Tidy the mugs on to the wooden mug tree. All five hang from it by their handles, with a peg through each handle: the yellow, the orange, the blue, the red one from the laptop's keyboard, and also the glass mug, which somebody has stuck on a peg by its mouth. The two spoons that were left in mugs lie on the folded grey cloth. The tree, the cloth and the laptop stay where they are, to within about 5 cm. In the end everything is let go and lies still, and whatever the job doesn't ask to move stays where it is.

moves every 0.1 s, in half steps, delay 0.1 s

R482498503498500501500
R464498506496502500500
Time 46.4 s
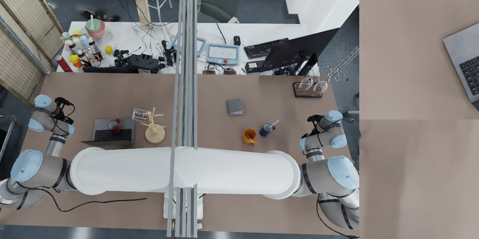C565 R707865374503599488599498513088 L303852407494600504593507464088

R421494513489504500500
R384490522485506500500
R343488528480506499500
R315486533476508499500
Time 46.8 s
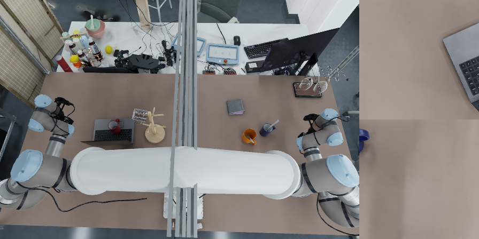C565 R698865375503599483599499511088 L303852407494600504593507464088

R293486533473508498486
R280486534471510499486
R274486535471510499474
R272486533471512499474
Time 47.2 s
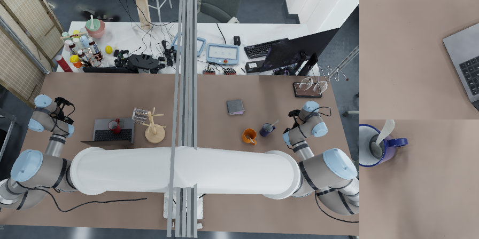C565 R673863380503596472600500507077 L303852407494600504593507464088

R271486532473512498474
R270486530473512498477
R282486527475510497479
R294486524477510497481
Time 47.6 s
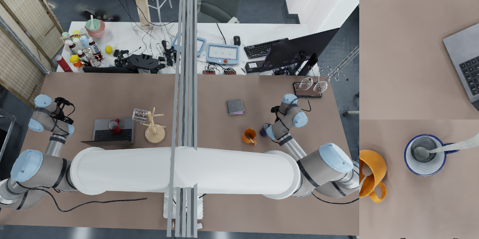C565 R646862384502592461600499503053 L303852407494600504593507464088

R323488521480508498490
R349490517484506498492
R382492514487506499500
R409494511491504499500
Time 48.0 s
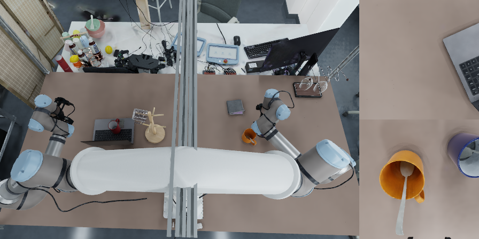C565 R625860386501589454600498499043 L303852407494600504593507464088

R434496508493504499500
R452498505
R469500504
R481500501
